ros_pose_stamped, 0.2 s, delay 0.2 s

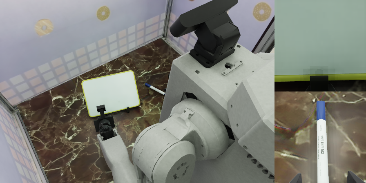R 386 -228 78, 73 25 -64, 33 -95 0, 42. L 466 172 14, 75 -27 -61, -33 -94 0, 13. Camera -86 367 1030, 47 -37 -80, -59 -81 2
right_pose: {position: {x: 0.3860, y: -0.2279, z: 0.0782}, orientation: {x: -0.893, y: -0.150, z: -0.418, w: 0.070}}
right_gripper: {position: 0.0417}
left_pose: {position: {x: 0.4661, y: 0.1724, z: 0.0141}, orientation: {x: 0.883, y: -0.151, z: 0.438, w: 0.075}}
left_gripper: {position: 0.0134}

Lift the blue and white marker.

right_pose: {position: {x: 0.3801, y: -0.2275, z: 0.0665}, orientation: {x: -0.899, y: -0.161, z: -0.400, w: 0.071}}
right_gripper: {position: 0.0421}
left_pose: {position: {x: 0.4659, y: 0.1725, z: 0.0141}, orientation: {x: 0.883, y: -0.151, z: 0.438, w: 0.076}}
left_gripper: {position: 0.0000}
